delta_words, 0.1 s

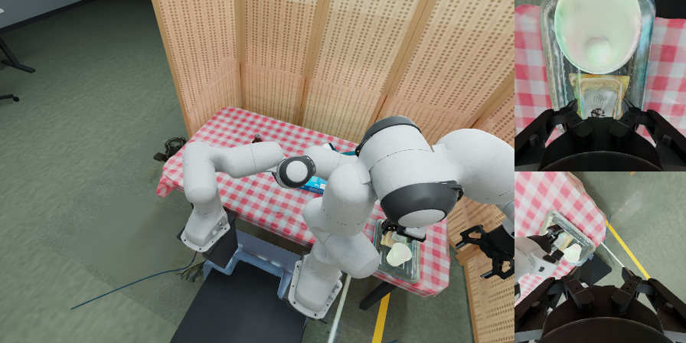R 651 770 303, -26 96 -9, 33 0 -94, 85. L 586 1004 499, -1 100 -1, -92 0 38, 85. Camera 1030, 0 76 65, 100 0 0

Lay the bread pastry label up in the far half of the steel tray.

R right 0 close 1 L up 4 tipaway 0 close 1
